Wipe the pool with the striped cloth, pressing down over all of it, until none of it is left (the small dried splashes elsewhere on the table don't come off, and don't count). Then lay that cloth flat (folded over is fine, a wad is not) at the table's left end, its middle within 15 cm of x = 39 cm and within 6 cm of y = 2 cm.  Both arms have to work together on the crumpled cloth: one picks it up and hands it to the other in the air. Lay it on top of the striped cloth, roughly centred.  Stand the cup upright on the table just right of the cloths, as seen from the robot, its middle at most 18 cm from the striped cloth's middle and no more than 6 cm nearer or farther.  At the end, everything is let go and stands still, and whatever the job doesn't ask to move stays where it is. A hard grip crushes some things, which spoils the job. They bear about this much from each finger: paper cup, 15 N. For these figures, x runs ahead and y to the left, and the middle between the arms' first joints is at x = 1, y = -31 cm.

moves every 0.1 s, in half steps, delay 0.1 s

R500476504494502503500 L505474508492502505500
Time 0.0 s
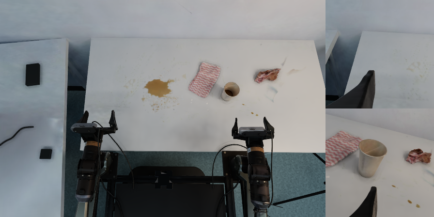C573 R591705301514537592596471497100 L438699306503525597600491500100

R501452510487502507500 L510450515485506510500
R501414530475504513500 L521412544473512515500
R503390550467508515500 L531390567466518520500
R522388574464518518500 L558396588466532520500
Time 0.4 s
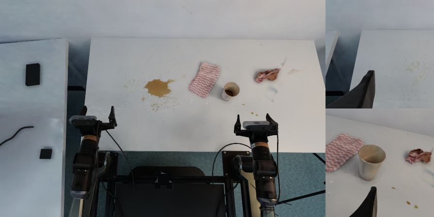C573 R591693305513548587597477498100 L440687312504538592600499496100

R540400590462526520500 L579414598466542520500
R559428604462532522500 L607442597468552517500
R574446611464534522500 L626458593469558515500
R586472614466532522500 L640478586473560515500
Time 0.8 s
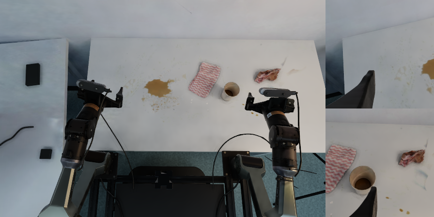C573 R599678322519567572598487486100 L455674329522556580595507469100

R594488613468532521500 L645490579475560513500
R597510604470530523500 L650504569479558512500
R601526598472528523500 L655516560479558510500
R591532579478524520500 L658524548483556510500
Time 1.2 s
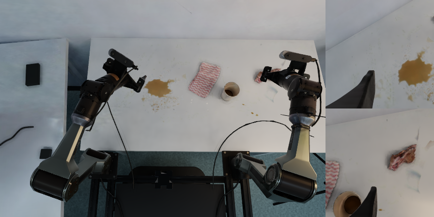C573 R613677340521579557596494472100 L476674341538568563581508442100

R581536564480522518500 L659532540485556508500
R561532542485516514500 L659544523485556508500
R547526529489512511500 L658550513487556507500
R528516513495508507500 L657558500486554505500
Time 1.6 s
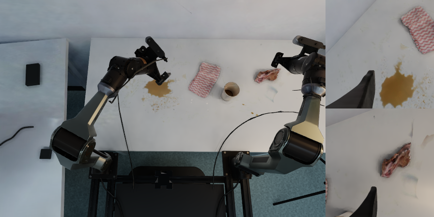C573 R626683351519587545592500462100 L505682349552576539555505417100

R515506505496504502500 L652562490488554503500
R506502499 L633560482488546503500
R504500500 L614554476490540501500
R504502500 L586540477492530501500
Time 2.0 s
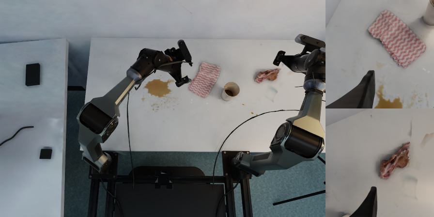C573 R627684352519588544592500461100 L527693349558579519531501405100

R504502500 L564528479494524499500
R504502500 L539512484498514498500
L521502488498508498500
L511496491
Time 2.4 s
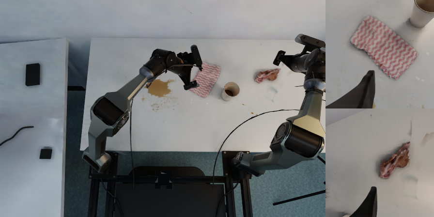C573 R627684352518588544592500461100 L534698347559580512522499402100

L509494493
L509496493
L509496493
L507498493
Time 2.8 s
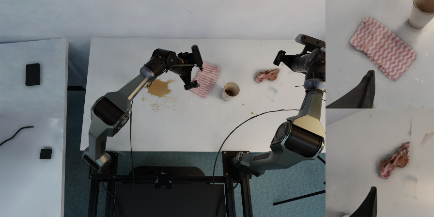C573 R627684352518588544592500460100 L535697347559580512521499402100

L504500496
L502500498
hold
hold
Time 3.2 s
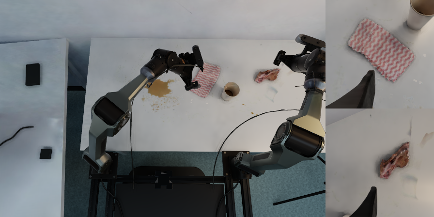C573 R627684352519588544592500460100 L535697346559580511521498402100

L515520508500504498494
L528540519502508496494
L550572537501514494488
L568596551503516492488
L579608560503518490488
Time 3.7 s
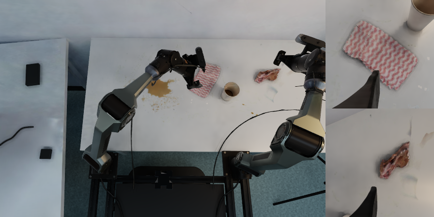C573 R627684352519588544592500460100 L542708350562578505513496401085

L583612562505518489488
L574606557505518491488
L565600545503518494488
L539588524500512500488
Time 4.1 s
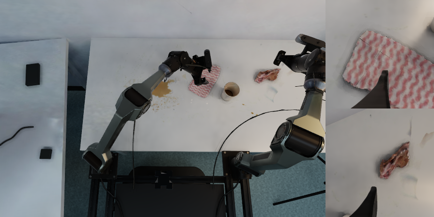C573 R627684352519588544592500460100 L554726360566575502504498400069

L519578508498506504488
L506556501498502504488
L500540504500500504493
L498530504
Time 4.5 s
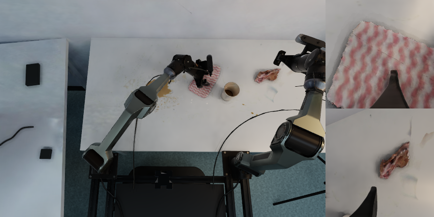C573 R628684352519588544592500460100 L558738361566575497499497400051

L496536502
L496534502
L494534503
L494534501
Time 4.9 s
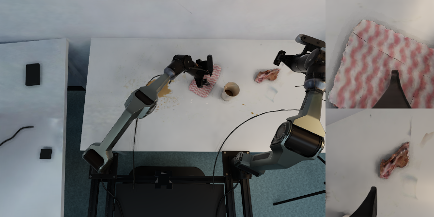C573 R628684352519588544592500460100 L559738361566575498499498400051

L494534501
L492534501
L492534501
L492532499
L492530499
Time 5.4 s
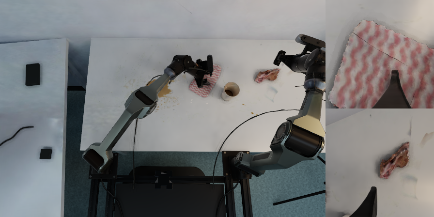C573 R628684352519588544592500460100 L559738362567574499499499400051

L492528497
L492526497
L492526497
L492526497
L492526497
L492526497
L492526497
L492526497
L492526497
L492526497
L475518491497492514500
L458508484496484523500
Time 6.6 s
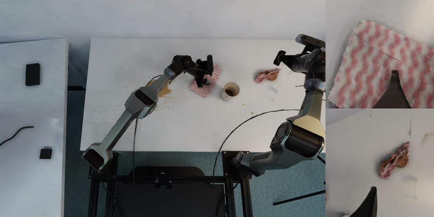C573 R628684352519588544592500460100 L559738362567575500501499400051

L439506476493478529500
L424510470491476533500
L418512466491474533500
L416510469491472531500
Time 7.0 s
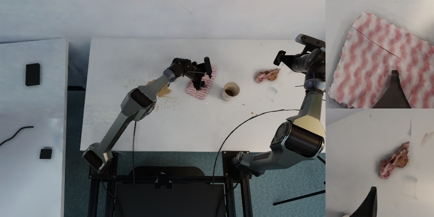C573 R628684352519588544592500460100 L550738358555583507514498401051

L416508469491472529500
L416508471491472529500
L415508473491472527500
L413506477491472525500
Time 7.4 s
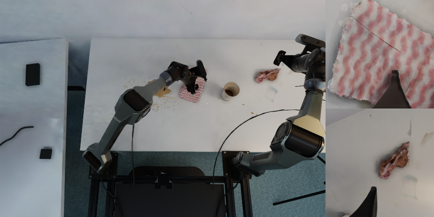C573 R628684352519588544592500460100 L540739354543590511528499404051

L412506483490472521500
L408506490490472517500
L405506498492474515500
L404506502491474513500
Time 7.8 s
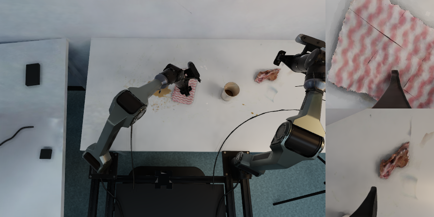C573 R628684352519588544592500460100 L527739351532594514542499409051

L404506502491480513500
L404506502491484513500
L403506500491490513500
L403506500491494513500
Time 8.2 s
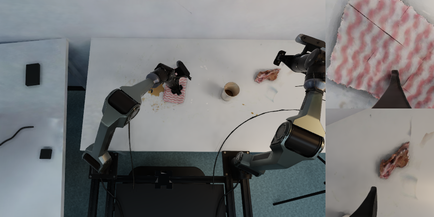C573 R628684352519588544592500460100 L514739352526595514551499414051

L403506498491498513500
L403506496492500515500
L401506492492500515500
L400506490490502515500
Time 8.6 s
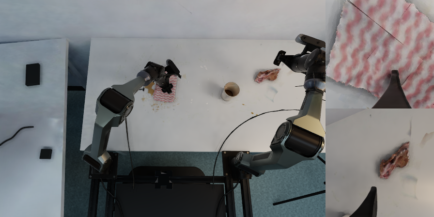C573 R628684352519588544592500460100 L502739353522597513553499415051

L400506488490502515500
L402504488488502515500
L402504486487502513500
L402504486487502513500
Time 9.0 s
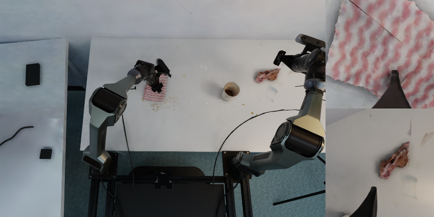C573 R628684352519588544592500460100 L490739354518598511553499415051

L402504486489504513500
L402504486489504513500
L402504488489504513500
L404502488489502513500
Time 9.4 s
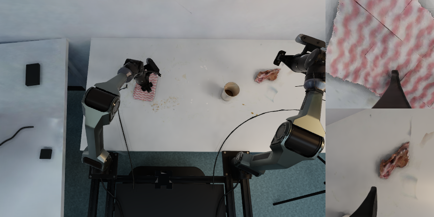C573 R628684352519588544592500460100 L477739354514599508553499415051

L404500488491502511500
L404500488491504509500
L404498490493504507500
L407498492493504507500
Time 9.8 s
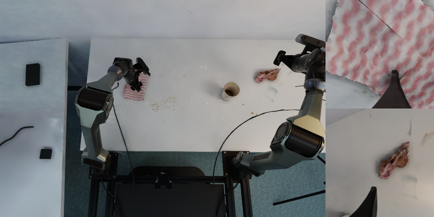C573 R628684352519588544592500460100 L466739354511599506553499415051

L409498494494502505500
L411496493494502505500
L411496495
L413496495
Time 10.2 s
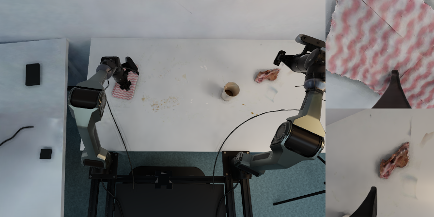C573 R628684352519588544592500460100 L453739355510599505553499415051

L419494494
L425494494
L431492493
L435490495
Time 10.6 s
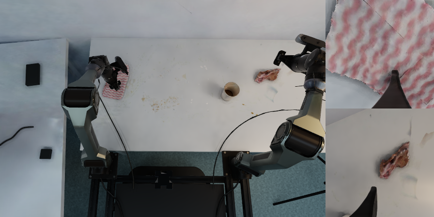C573 R628684352519588544592500460100 L441739355509599504552499415051

L437488495
L437486497
L443470496
L449452497
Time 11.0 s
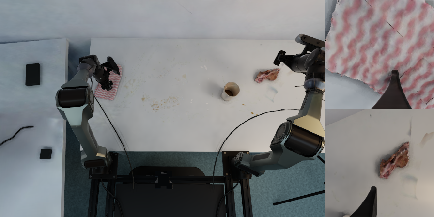C573 R628684352519588544592500460100 L430739354509600503552498415051

L466404485503494494540
L479358476511490487540
L493328452525478471534
L501324434536466458515
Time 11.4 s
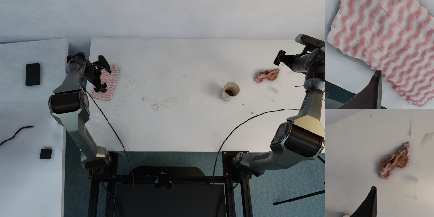C573 R628684352519588544592500460100 L425725349515599505557495418095

L512346426540464456505
L521366429542468457500
L523394449537476468500
L520414464534484476500
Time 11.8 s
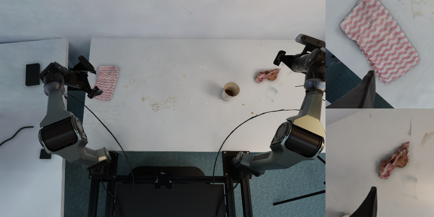C573 R628684352519588544592500460100 L426705337533590529572495430099

L514440482523492488500
L509458493514498495500
L508468499510500499500
L506472499508500499500
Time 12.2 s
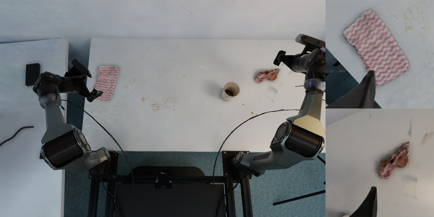C573 R628684352519588544592500460100 L428701335537586535574496433099

L506472499508500499500
L504472500508500499500
L504476500
L502484500
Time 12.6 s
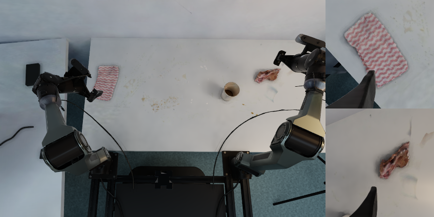C573 R628684352519588544592500460100 L428699335537585537574497433099

L500490502
L498494502
L498496502
hold
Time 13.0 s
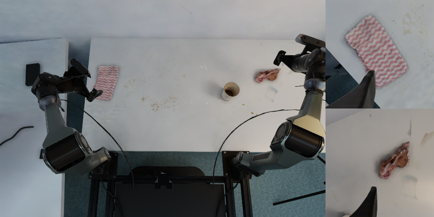C573 R628684352519588544592500460100 L428698335537585538574498433099

hold
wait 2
R501520506496514504500 L526498501502506498500
R503542512493528507500 L551494503506512495500
R502564518491542507500 L594488498509520491500
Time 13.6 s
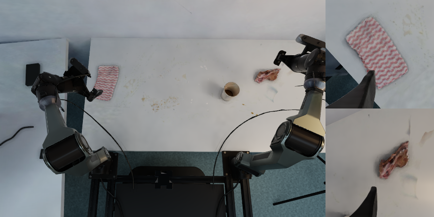C573 R628686352520589542590501456100 L430697335538584539573499432099

R499574524490550505500 L626488493513528487500
R497578528494556501500 L641486481512532483500
R497580530498558496500 L642486475514532482500
R494578535501556492500 L623488469512528485500
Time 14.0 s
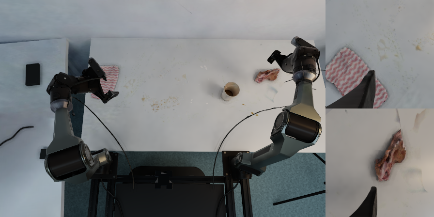C573 R629698355528592528573499432100 L450694333551578536560498420099

R492578535505554489500 L605490469510522485500
R487576534509548489500 L576494474507516489500
R487574534513544489500 L556498478503512492500
R489574527513534489500 L531502489502506496500
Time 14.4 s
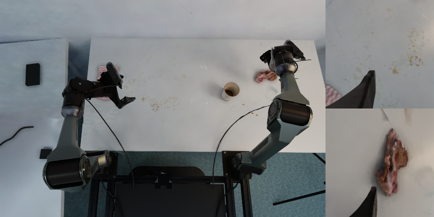C573 R628713361542589518546496411100 L468691327563571532547498412099

R490578523509526491500 L514506495
R494578515507514493500 L504506500
R497578510504506496500 L500508502
R499578506 L500508502
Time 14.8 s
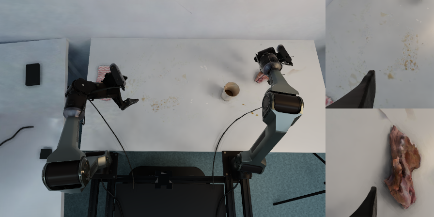C573 R627724364548586516535498406100 L470690327564570531546498411099

R500578504 L500508502
R500570504 L500506502
R500562502 L500504500
R500540500
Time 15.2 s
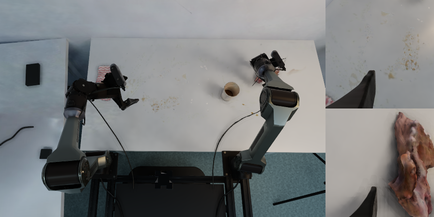C573 R628737365549586516535498406100 L470691327564570532546498411099

R500520496
R500508496
R499506494
R499506494
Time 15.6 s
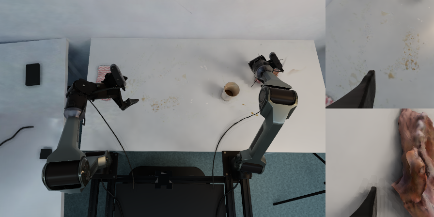C573 R628739365549586517535498406100 L470691327564571531546498411099

R499506494
R500504496
hold
hold
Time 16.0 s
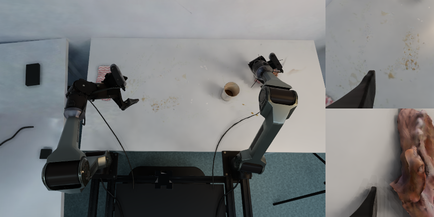C573 R628740364549586517536498407100 L470691327564571531546498411099

hold
R500498500500500500494
R500498500500502500494
R500498500500500500488
R500498500500500500488
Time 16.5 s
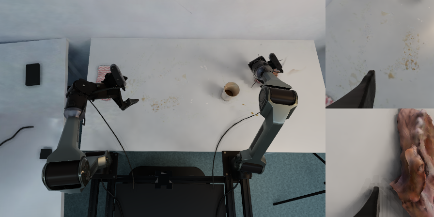C573 R628740364549586517536498407092 L470691327564571531546498411099

R498498500502500502488
R500498500502500500488
R500498500500500500488
R500498500500500500488
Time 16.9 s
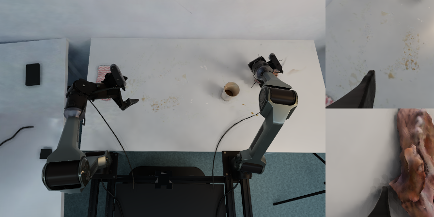C573 R628740364549586516535498407073 L470691327564571531546498411099

R500498502500500500488
R498498502502500500488
R498498502502500500488
R500498502500500500488
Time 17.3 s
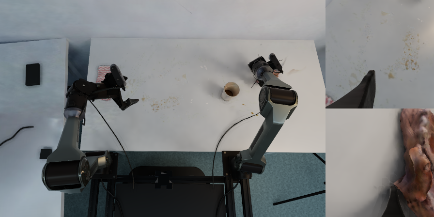C573 R628740364549586517535498406055 L470691327564571531546498411099

R500498500500500500488
R500498500500500500488
R500498502500500500494
R500500500500500500488
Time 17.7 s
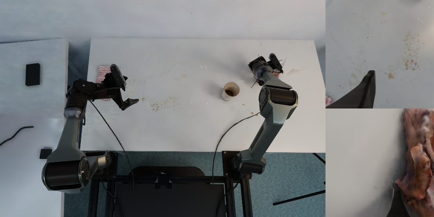C573 R628740364549586517535498406050 L470691327564571531546498411099

R500500500500500500494
R498500502500500500494
R498472498504492498494
R498442496506484495504
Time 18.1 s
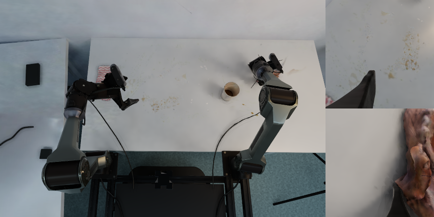C573 R628739364549586517535499406050 L470691327564571531546498411099

R495396492511470489500
R495362492512460485500
R495342490514454482500
R497336488516450480500
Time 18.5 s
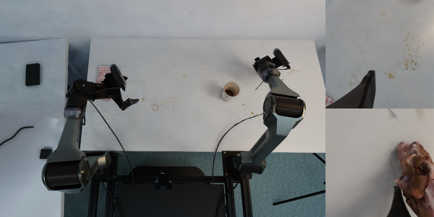C573 R627722363549582530549502413049 L470691327564571531546498411099

R472350483508440485500
R448366479501432488500
R403424476486424497500
R370476471474420503500
